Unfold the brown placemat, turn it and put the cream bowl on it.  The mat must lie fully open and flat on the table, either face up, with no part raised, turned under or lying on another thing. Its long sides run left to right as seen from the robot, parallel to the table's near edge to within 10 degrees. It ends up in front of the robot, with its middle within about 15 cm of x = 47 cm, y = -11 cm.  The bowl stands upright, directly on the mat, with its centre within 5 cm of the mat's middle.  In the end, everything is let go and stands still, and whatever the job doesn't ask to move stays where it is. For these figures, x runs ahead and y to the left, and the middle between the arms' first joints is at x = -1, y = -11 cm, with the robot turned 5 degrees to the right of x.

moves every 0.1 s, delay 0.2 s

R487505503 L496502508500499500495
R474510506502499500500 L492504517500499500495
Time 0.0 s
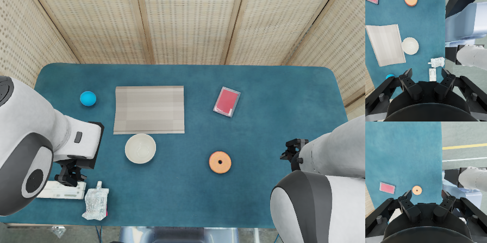C567 R565643274501600502492502400085e555558155 L440644283500600499492499400085e430557169

R456518510503499500490 L487508529500499500488
R450522511503499500490 L485510534500498500492
R445523512503499500485 L483510537500498500485
R443523513503499500493 L482510538499498501491
R443523513503499500488 L482509539499498501485
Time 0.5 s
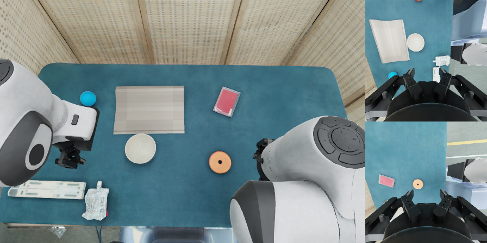C567 R541652278501600507494507400070e555556161 L432649298500600499496499400066e431553184

R443523513503499501493 L482510540500498500491
R443523514504499501488 L482510539500498500485
R443523513503499500493 L482510538500498500491
R442523513503499500488 L484509538500498500485
R443522515503499500492 L484509538500498500491
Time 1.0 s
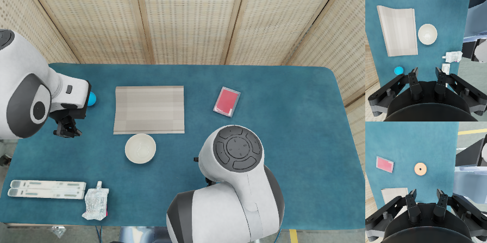C567 R511664284500599513497513401053e551553177 L423654318499600499500499400044e431551205

R445523515504500500488 L485508533500498499487
R447524514503500499494 L488508530500498499494
R449526513502499499492 L493505519500499500494
R453526513502499500500 L496503511
R457529513 L499500504
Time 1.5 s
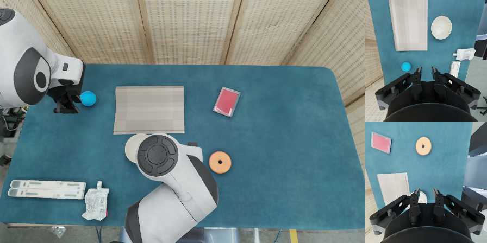C567 R483676290500598518499518402038e545554202 L416658332499600499503499400029e431553220

R460530511
R464529510
R467526509500499499500
R477519507
R484514506
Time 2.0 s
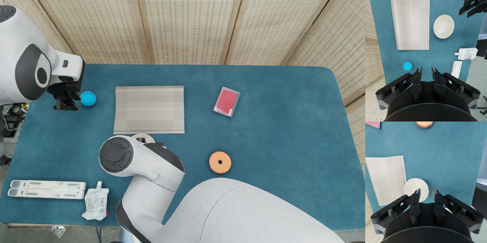C567 R464691294500598518500518402036e541560224 L416658332499600499503499400029e430554221

R494506504
R498503501
hold
hold
R500515501
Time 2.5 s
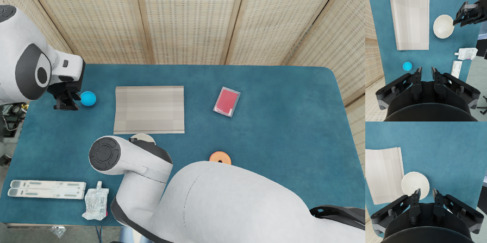C567 R461693295500598519500519402036e538565231 L416658333499600499503499400029e430554222

R499529503
R497535503
R497528504
R498516503
R498514500
R499509500
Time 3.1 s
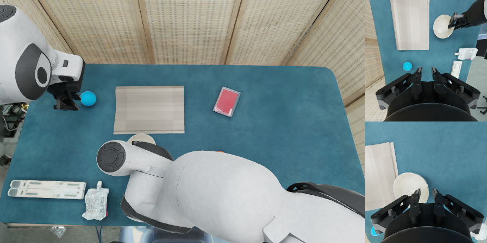C567 R461706296500598519500519402036e535570237 L416658333499600499503499400029e430554222

R499504501
R499499501501500500464
R499499500500500500464
R500500500500500500467
R501500500500500500476
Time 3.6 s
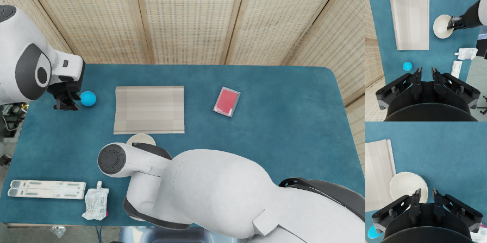C567 R461709296500598519500519402024e534571238 L416658333499600499503499400029e430554222

R500500499500500500485
R500500499500500500494
R500498499500500500494
R500496499500500500494
R500491499
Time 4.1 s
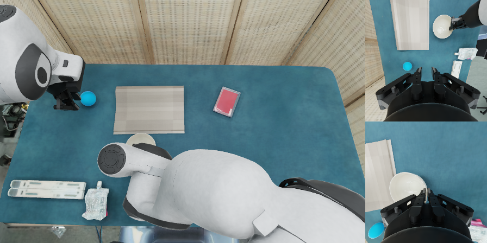C567 R461708296500598519500519402006e534571237 L416658333499600499503499400029e430554222

R500488500
R501483500
R501481500
R500488499
R500496499
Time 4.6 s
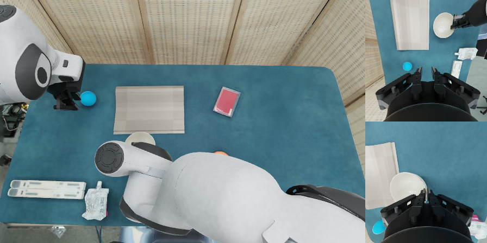C567 R461701296500598520500520402006e535568235 L416658333499600499503499400029e430554222

R500502499
hold
R499500502
hold
hold
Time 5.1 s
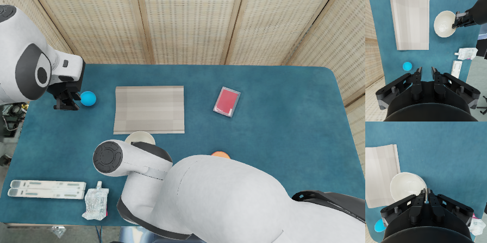C567 R461701296500598519500519402006e537566232 L416658333499600499503499400029e430554222

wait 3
R510494500
R521488500
R538480499
R544478497
R551482496
R555485496
R561490496 L512509500
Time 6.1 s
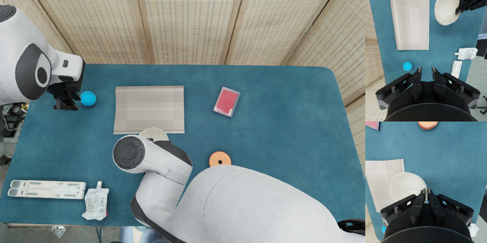C567 R479693297501598520500520402006e543560223 L416658333499600499503499400029e431554222

R563493496 L523517500
R564496496 L539529501
R565497497 L545533502
R566496498 L549536502
R565497497 L550537503501499499500
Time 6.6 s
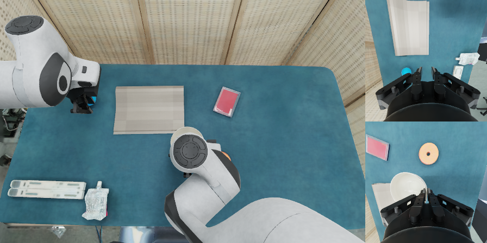C567 R512690296501598519500519402006e549553208 L430668333499600498503498400029e433555226

R564497497 L548538502
R565497498 L546538502502500499500
R565496498 L541538502
R565496498 L538538502
R560497498 L530537502
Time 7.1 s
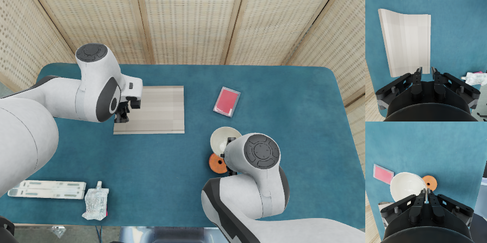C567 R547688296500598519500519402006e553552200 L455688334500600500503500400029e439560237

R556497498 L525534503
R540498498 L516525502
R529498499 L511517502
R510499500 L504506501
R503500500
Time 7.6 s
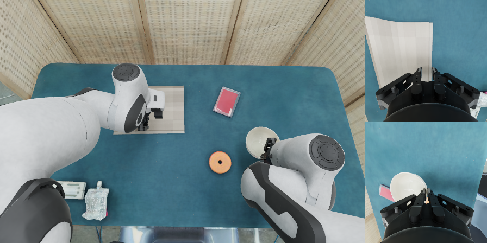C567 R573687295501598519500519402006e558551199 L466704334500600500503500400029e444566247

R498500500
hold
hold
hold
hold
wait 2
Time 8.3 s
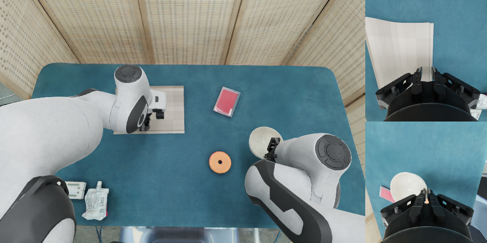C567 R573687295500598519500519402006e558551199 L466704334500600500503500400029e444567248

hold
L500513499
L500526498
L500531498
L500525500
L500511501
L501507501
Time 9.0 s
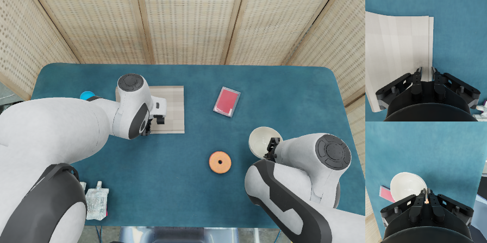C567 R573687295500598519500519402006e558551199 L466714333500600500503500400029e445570252

L501506501
L501507502
L500505502
L500504501
L500503500500500500472
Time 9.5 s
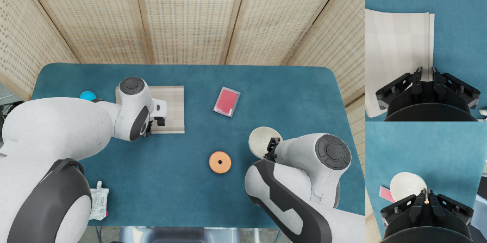C567 R573687295500598519500519402006e558551199 L466716333500600500503500400029e446572254

L500502499499500500472
L500502499499500500475
L500503498499500500483
L500505500500500500490
L500504500500500500490
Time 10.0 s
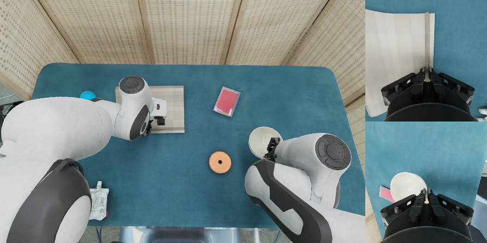C567 R573687295500598519500519402006e558551199 L466716333500600500503500400011e446572254

L500502500500500500490
L500500500
L500495500
L500490500
L500483500
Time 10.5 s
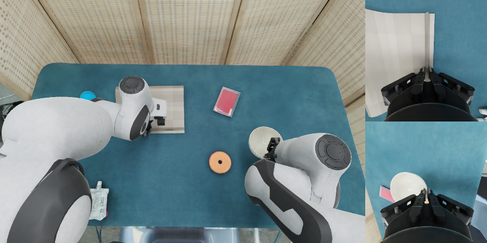C567 R573687295500598519500519402006e558551199 L466716333500600500503500400011e445571253

L500480500
L500488499
L500497499
L501502500
hold
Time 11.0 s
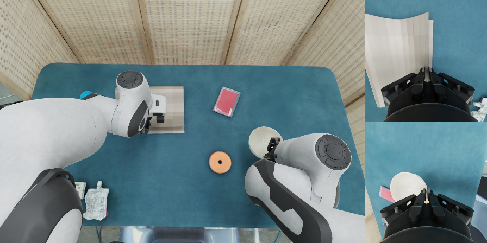C567 R573687295500598519500519402006e558551199 L466710333499600500503500400011e445569250

L501499502
hold
hold
hold
R500503500 L500477498
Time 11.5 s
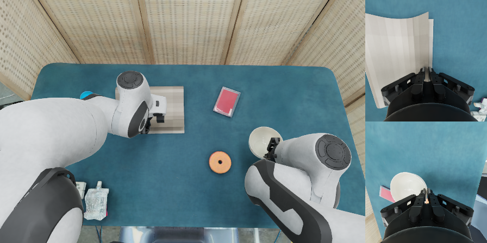C567 R573687295500598519500519402006e558551199 L466710333500600500503500400011e444567247

R500505500 L500454497500500499490
R500502500 L500437495
R500498501 L499441494
R500497501 L499450495
L500449496
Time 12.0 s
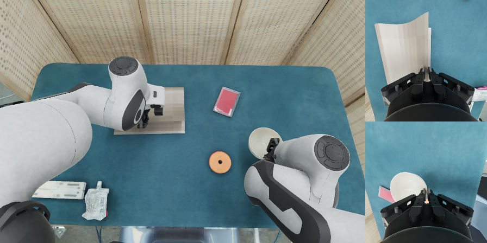C567 R573688295500598519500519402006e558551199 L466688332500600500503500400011e442560237

L499444496
L499444496
L499446496
L500447497
L499446497
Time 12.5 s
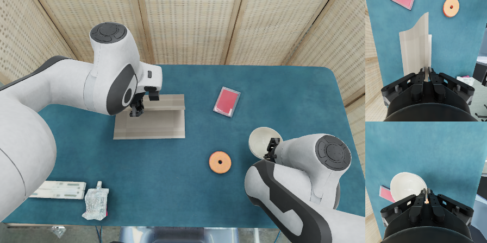C567 R573687295500598519500519402006e558551199 L466660331500600501503501400011e439554223

L499446496
L499446496
L499446497
L500446497
L501448497499501500490
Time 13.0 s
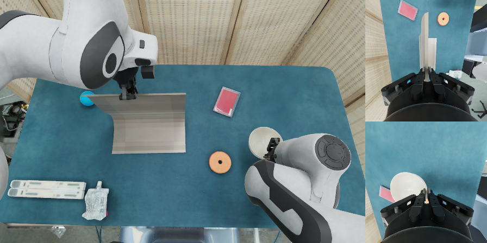C567 R573687295500598519500519402006e558551199 L467631329501600501503501400011e437552214

L506453496499506500490
L511459497500509500490
L518468497500514500490
L522473497500518500490
L529481496499524500490
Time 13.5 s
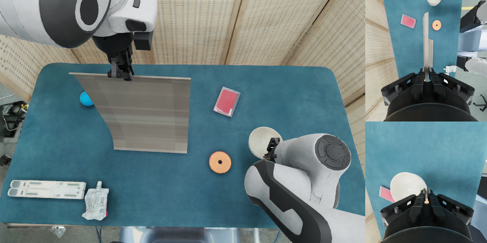C567 R573687295500598519500519402006e558551199 L473607327501600500485501401011e438552213

L533485496500528500490
L539491496500530501490
L540493497500533501490
L540495496500534501490
L539495497500533500490
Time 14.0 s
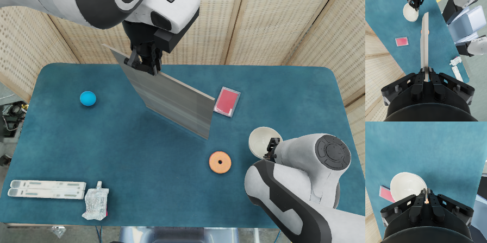C567 R573687295500598519500519402006e558551199 L493601324501600500434500425010e441553217

L537495497500531500490
L537496497500530501490
L533500498500527501490
L530502498501524501490
L523505499501520500490
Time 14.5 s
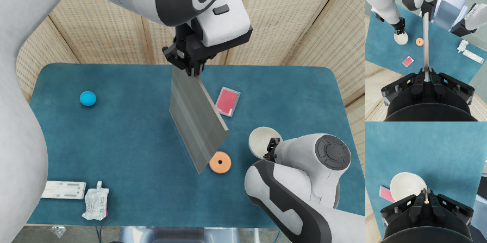C567 R573687295500598519500519402006e558551199 L512600322501600499405500468010e446555223

L519506499501516500490
L505509500500511500490
L494511501500508501490
L483515501501506500490
L480518500501504500490
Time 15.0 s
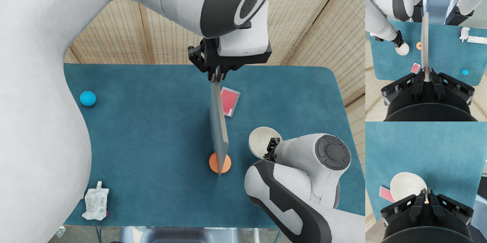C567 R573687295500598519500519402006e558551199 L518605321500600498400500495010e449556225

L473523500
L469525501500501500490
L465528501
L464530499
L465533499
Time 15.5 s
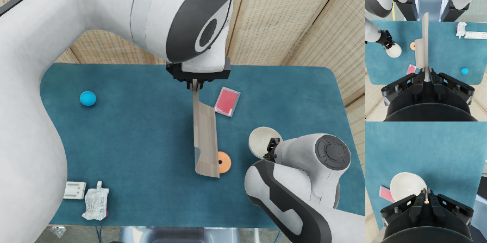C567 R573687295500598519500519402006e558551199 L503618321499600498400499499010e444554218

L467536500
L465535501
L462533501
L459532500
L460533500
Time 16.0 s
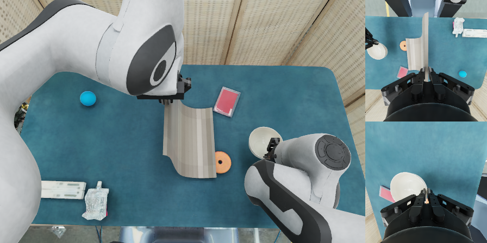C567 R573687295500598519500519402006e558551199 L486634321499600498400499499010e439552213

R491500501 L462536500
R482500502 L463536500
R464500505 L462536500
R454500506 L463536501
R444500507 L463538501
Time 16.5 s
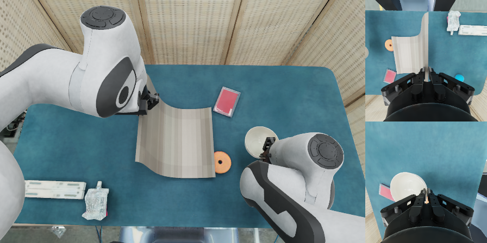C567 R566687296500598519500519402006e557551200 L466653320500600498400500499010e437552212

R442500507 L464539502
R441500508 L464538502
R441500508 L464537502
R441499508 L464538501
R441499508 L463539501
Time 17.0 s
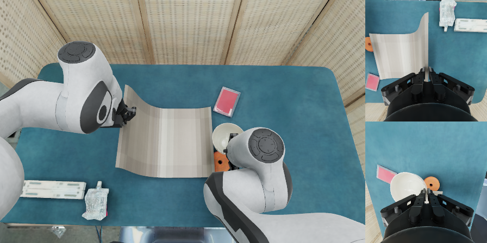C567 R532687300500598520500520402006e552552204 L445675320500600498400500499010e435553219

R442500508 L463538501
R442501508 L464537502
R443502508 L465537501
R444502508 L465538501
R447506508 L467536501
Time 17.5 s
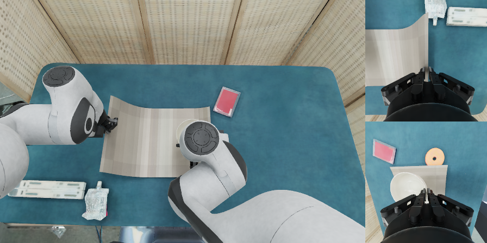C567 R504687303500598520500520402006e549555214 L428693320500600499400500499010e433557230

R450509508 L468534502
R454513508 L470531502
R456514508 L470531502
R460514507 L477524502
R463513507 L484517502
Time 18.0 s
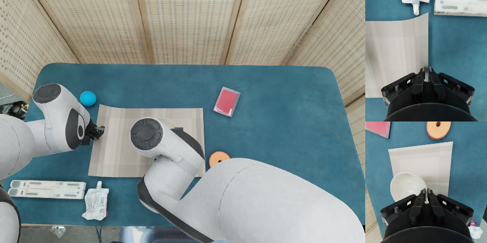C567 R475694306500598519500519402006e542562228 L410712320500600499400500499010e429563244

R474508506 L494506502
R483505505 L498501501e491500499
R494502502 Le492499498
R498500501
hold
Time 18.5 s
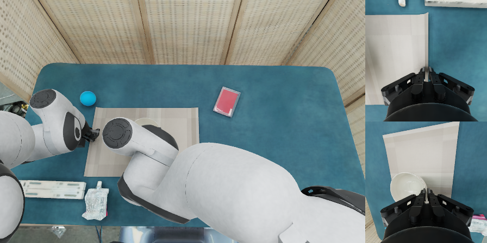C567 R464697308500598519500519402006e537568235 L408715321500600499400500499010e426566248

hold
hold
hold
hold
hold
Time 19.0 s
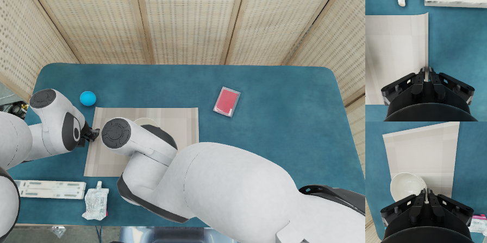C567 R464697308500598519500519402006e537568235 L407715321500600499400500499010e425566248

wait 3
R500502500 L500500500500501500520
R499504500 L500499500500501500520
R497510500 L500498500500500500526
R494515501 L500497500500500500517
R493519502 L500484499500500500509
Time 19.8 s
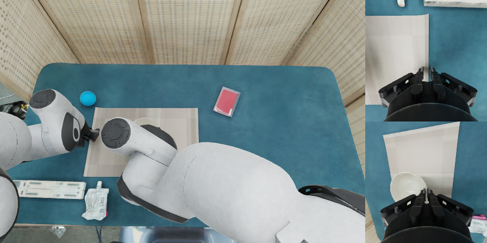C567 R464698308501598519500519402006e536569236 L407714321500600499400500499027e425565246

R494518502 L500471499
R496515502 L493459497500500500506e498481468
R497512502 L487458494499500500506e497482466
R498509502 L475461489499500500517
R499507501 L471462487500500500513
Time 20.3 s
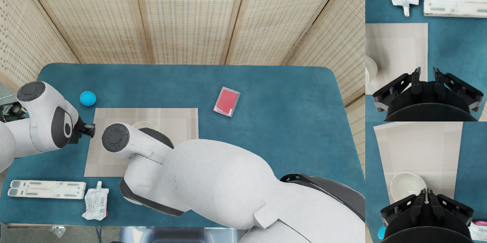C567 R462706308501598519500519402006e533573240 L405700320500600500400500499042e426560237

R499503501 L478473490500500500515
R499503501 L486483493500501499507
R499503501 L497496499
R499503500
R500503500
